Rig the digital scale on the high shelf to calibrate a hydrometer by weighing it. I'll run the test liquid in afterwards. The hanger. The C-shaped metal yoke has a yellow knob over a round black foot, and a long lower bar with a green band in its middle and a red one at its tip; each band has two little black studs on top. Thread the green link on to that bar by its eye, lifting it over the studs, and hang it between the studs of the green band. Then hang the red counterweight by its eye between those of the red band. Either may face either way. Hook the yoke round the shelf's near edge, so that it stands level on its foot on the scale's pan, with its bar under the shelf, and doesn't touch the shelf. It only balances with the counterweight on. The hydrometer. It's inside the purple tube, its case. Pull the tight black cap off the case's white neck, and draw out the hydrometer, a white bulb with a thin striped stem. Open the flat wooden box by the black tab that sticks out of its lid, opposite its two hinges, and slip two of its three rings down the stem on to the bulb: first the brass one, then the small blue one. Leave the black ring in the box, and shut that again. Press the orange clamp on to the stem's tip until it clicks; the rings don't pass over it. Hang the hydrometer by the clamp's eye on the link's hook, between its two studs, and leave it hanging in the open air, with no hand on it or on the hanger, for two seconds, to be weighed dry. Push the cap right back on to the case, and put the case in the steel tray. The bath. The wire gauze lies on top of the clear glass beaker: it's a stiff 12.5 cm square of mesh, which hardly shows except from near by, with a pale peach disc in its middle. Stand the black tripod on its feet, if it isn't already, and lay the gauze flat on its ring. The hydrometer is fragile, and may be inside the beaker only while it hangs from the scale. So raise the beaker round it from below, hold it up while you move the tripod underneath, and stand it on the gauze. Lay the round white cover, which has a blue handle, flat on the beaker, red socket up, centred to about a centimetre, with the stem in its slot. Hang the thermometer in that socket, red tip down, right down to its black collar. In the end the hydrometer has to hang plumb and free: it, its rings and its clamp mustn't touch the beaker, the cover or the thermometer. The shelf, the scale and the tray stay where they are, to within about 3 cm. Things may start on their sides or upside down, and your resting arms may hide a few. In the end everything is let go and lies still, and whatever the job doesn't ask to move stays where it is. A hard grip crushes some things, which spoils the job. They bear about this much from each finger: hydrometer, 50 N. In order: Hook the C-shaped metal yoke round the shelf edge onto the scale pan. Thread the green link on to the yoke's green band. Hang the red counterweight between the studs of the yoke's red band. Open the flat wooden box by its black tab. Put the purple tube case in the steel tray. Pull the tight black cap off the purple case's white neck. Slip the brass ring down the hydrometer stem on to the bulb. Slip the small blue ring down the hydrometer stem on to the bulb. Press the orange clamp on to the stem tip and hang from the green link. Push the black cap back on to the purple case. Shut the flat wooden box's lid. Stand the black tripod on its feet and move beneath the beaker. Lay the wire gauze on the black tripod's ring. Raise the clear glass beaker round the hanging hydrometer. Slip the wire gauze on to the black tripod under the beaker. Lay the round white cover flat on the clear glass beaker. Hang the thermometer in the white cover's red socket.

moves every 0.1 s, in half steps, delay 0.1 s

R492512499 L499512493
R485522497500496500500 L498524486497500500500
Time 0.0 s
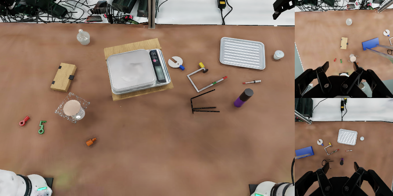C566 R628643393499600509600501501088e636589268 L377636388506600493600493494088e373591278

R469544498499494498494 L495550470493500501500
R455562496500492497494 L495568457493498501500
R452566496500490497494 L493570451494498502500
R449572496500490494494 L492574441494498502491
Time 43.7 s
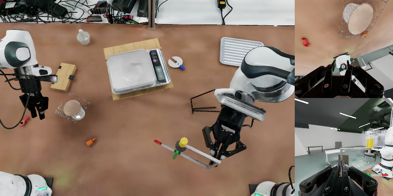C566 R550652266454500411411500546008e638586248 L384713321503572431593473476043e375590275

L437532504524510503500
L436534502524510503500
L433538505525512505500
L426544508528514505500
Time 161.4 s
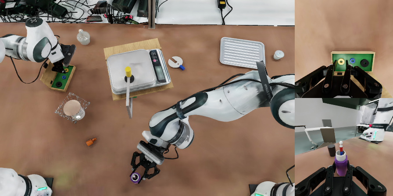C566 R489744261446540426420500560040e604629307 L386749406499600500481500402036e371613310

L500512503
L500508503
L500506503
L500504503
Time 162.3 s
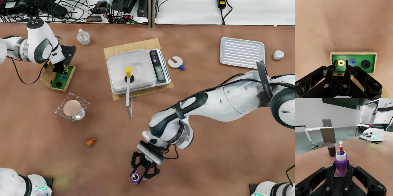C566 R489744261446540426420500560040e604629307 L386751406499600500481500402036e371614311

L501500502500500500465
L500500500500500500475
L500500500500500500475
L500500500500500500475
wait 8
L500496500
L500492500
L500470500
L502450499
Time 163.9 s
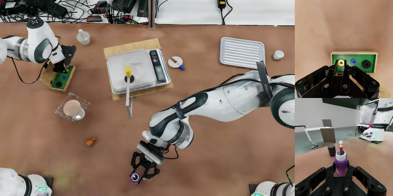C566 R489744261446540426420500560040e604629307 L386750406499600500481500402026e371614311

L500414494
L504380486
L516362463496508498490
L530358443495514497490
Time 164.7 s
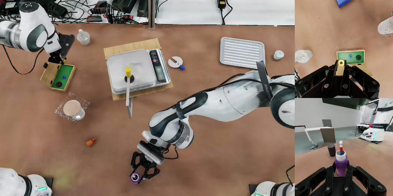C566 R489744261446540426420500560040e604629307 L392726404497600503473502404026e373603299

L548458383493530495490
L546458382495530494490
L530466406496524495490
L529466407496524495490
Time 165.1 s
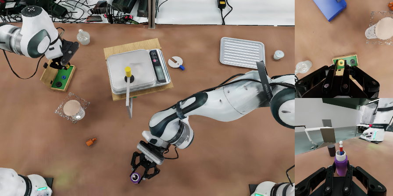C566 R489744261446540426420500560040e604629307 L401721392498600501460500408026e375597290

L530468406497524497490
L538468397496526495490
L544466389497528497490
L546466384499528496490
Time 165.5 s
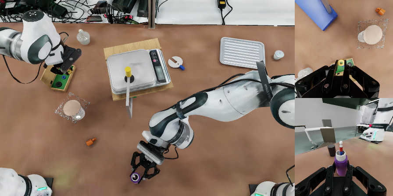C566 R489744261446540426420500560040e604629307 L406718382498600501451500413026e377593282

L543464384500528497490
L542466383500528497490
L540470384500528497490
L542472386500528497490
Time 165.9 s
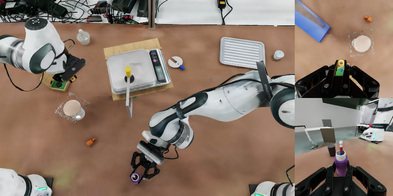C566 R489744261446540426420500560040e604629307 L413714371499600500441500419026e380589272

L524478411499520498490
L524480411499520498490
L527482409499522498490
L535482396499524498490
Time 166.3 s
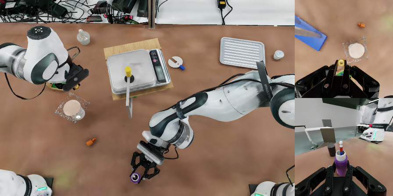C566 R489744261446540426420500560040e604629307 L421711359499600501433500426026e382587261

L525484413499518498490
L524482408499518498490
L525482405497520500490
L530482396497522500490
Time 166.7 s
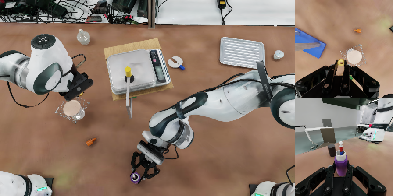C566 R489744261446540426420500560040e604629307 L426710350499600502427501431026e383586254

L537482389497524500490
L537482387497524500490
L535484386499524498490
L534486389499522498490
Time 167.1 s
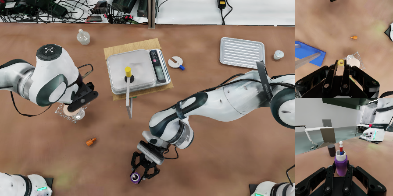C566 R489744261446540426420500560040e604629307 L434708339499600501421500439026e383586246

L533488391499522498490
L533488391497522500490
L516490418497516500490
L518492419499516498490
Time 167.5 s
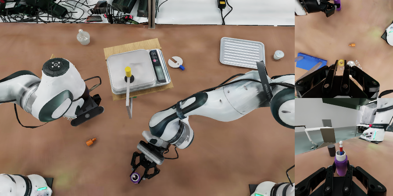C566 R489744261446540426420500560040e604629307 L443707324500600501415500448026e381587236

L522494418499514498490
L530496406497516500490
L519496423497514500490
L520496422498512501490
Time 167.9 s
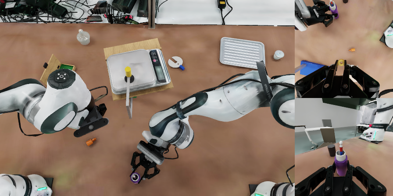C566 R489744261446540426420500560040e604629307 L449706315500600501411500454026e379588232

L523496420498510501490
L533498409498510501490
L520498425497506500490
L523498425499506498490
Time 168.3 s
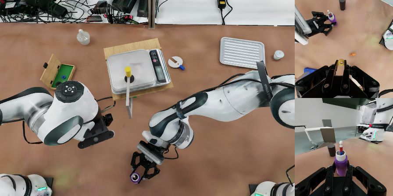C566 R489744261446540426420500560040e604629307 L456706305500600501408500461026e378588229

L526498425497508500490
L535498418498508501490
L544498410498508501490
L551498409497508500490
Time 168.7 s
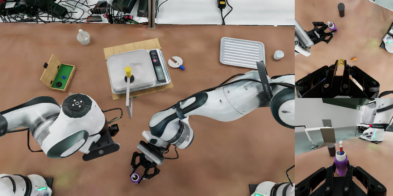C566 R489744261446540426420500560040e604629307 L462706296500600502406500465026e377589227

L555500411497508500490
L556504415497506500490
L561508417494506500490
L563512417493504501490
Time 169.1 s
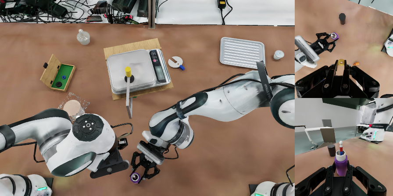C566 R489744261446540426420500560040e604629307 L471705284500600504405501470026e377589226

L569516420492504499490
L571520423492504499490
L571520429493504501490
L549518453494502502490
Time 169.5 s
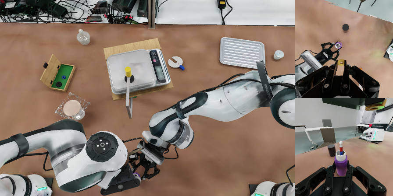C566 R489744261446540426420500560040e604629307 L481706272501600503404501472026e380589229

L544522462
L538524473
L536526477
L526532481
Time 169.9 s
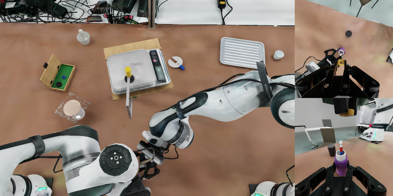C566 R489744261446540426420500560040e604629307 L488708266501600502404501473026e385588235

L517536489
L507536496
L502532499
L498530501
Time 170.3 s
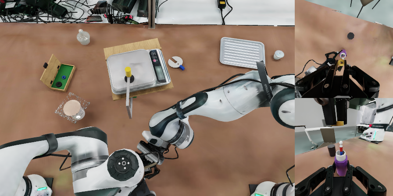C566 R489744261446540426420500560040e604629307 L491712263501600501404501473026e389587241

L497528503
L494526502
L494524502
L491524502
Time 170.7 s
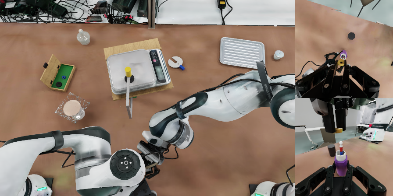C566 R489744261446540426420500560040e604629307 L492715263500600500404501473026e391587245

L491520502
L490516503
L490514503
L490512503
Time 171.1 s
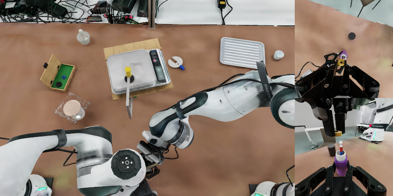C566 R489744261446540426420500560040e604629307 L492716263500600500404500473026e392588247

L490510503
L488510502
L490510503
L490510503
L488510505
L488510505
L488510505
L488510505
L490510503
L490510503
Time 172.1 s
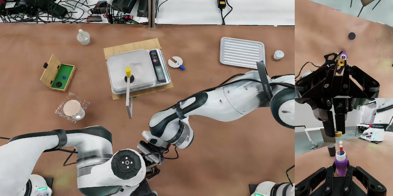C566 R489744261446540426420500560040e604629307 L492717263500600500404500473026e392588247

L491506502
L494504502
L496504501
L496504501
L496504501
L494504502
L493506504
L493508504
L492510506
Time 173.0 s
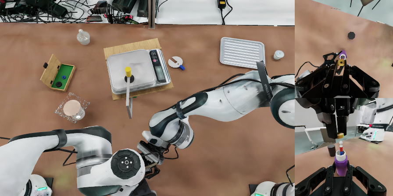C566 R489744261446540426420500560040e604629307 L491718264500600500404500472026e392588247

L494510505
L494510505
L494508502
L496506501
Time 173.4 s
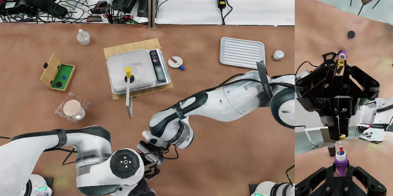C566 R489744261446540426420500560040e604629307 L491718264500600500404500472026e392588247

L497504500
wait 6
L498504501
L500506500
L500508500
L502510499
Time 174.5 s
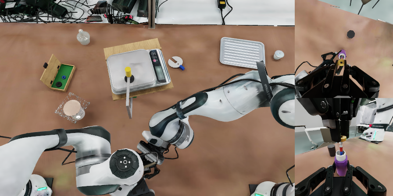C566 R489744261446540426420500560040e604629307 L490719265500600501404500473026e392588248

L500512497
L500512497
L500512497
L500510497
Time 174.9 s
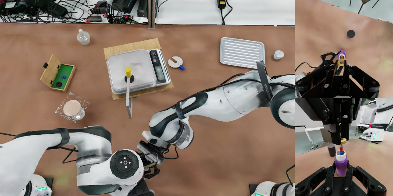C566 R489744261446540426420500560040e604629307 L490721264500600501404500473026e393588250

L502508499
L502504499
hold
hold
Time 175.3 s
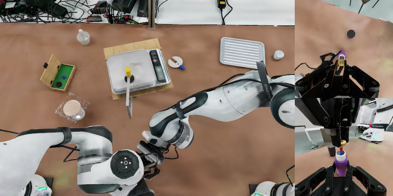C566 R489744261446540426420500560040e604629307 L490722264500600500404500473026e394588251

hold
hold
L500506500
L502512499
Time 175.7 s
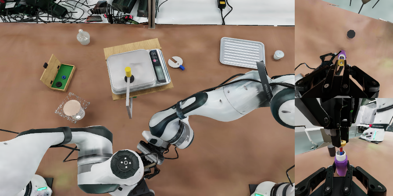C566 R489744261446540426420500560040e604629307 L490722264500600500404500473026e394588252

L502520499
L502524496
L500526494
L500526494
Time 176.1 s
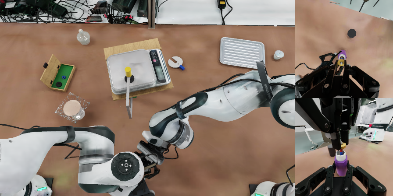C566 R489744261446540426420500560040e604629307 L490724264500600502404500473026e395588254

L500524497
L500524500
L498520501
L498514501
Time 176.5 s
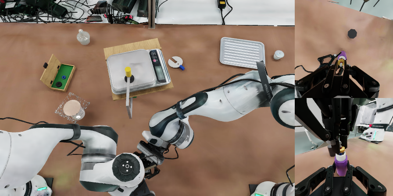C566 R489744261446540426420500560040e604629307 L491727264500600501404500473026e396589259

L498510501
L498504501
hold
hold
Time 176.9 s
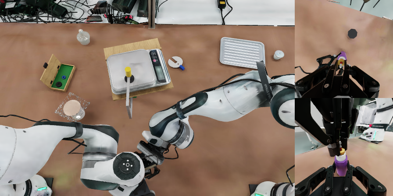C566 R489744261446540426420500560040e604629307 L491729264500600500404500473026e397590261

hold
L498502501502502499514
L498502501502502499510
L497502500500502500510
L497500500501502502506
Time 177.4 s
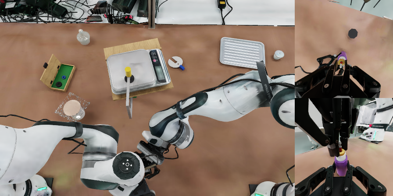C566 R489744261446540426420500560040e604629307 L491729264500600500404500473033e397590261

hold
hold
hold
hold
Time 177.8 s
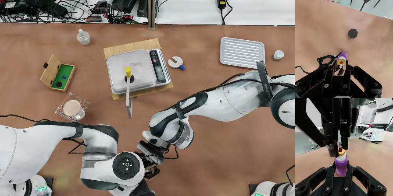C566 R489744261446540426420500560040e604629307 L491729264500600500404500473036e397590261

hold
hold
hold
hold
